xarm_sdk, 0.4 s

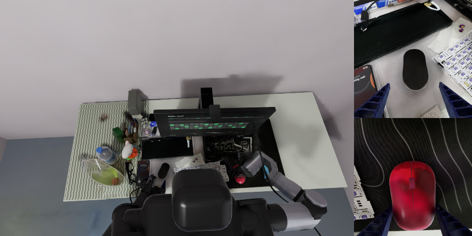R 202 -338 24, 0 1 -100, 0 -100 -1, 63. L 203 151 78, 72 -37 -58, -45 -89 0, 76. Camera 59 27 1268, 40 0 -92, -5 -100 -2
right.set_servo_cartesian([201.7, -338.0, 23.8, -179.7, 0.0, -0.2])
right.set_gripper_position(519)
left.set_servo_cartesian([203.1, 151.4, 78.2, -179.9, -54.3, -27.1])
left.set_gripper_position(627)

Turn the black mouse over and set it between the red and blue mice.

right.set_servo_cartesian([201.4, -337.8, 36.2, -179.7, 0.1, -0.2])
right.set_gripper_position(633)
left.set_servo_cartesian([224.8, 138.4, 45.1, -179.9, -54.4, -26.6])
left.set_gripper_position(637)
